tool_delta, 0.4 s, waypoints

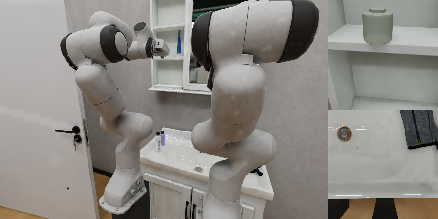R 353 269 754, -2 100 -2, 90 1 -43, 78. L -49 -74 1119, 29 48 83, 95 0 -33, 63. Camera 567, 0 26 96, 100 0 0

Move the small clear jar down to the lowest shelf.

L586494520500521500501
